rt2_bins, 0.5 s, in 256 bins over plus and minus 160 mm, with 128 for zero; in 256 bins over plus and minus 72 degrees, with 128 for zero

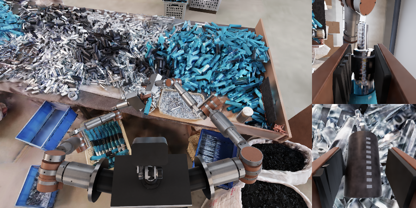R 713 46 70, 46 60 -66, 89 -37 28, 39. L 510 8 203, 7 -91 40, 10 40 91, 17. Camera -149 -18 1222, 51 -1 -86, -2 -100 0

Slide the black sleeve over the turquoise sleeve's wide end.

0 128 129 129 130 128 129 255 128 128 128 128 128 128 255
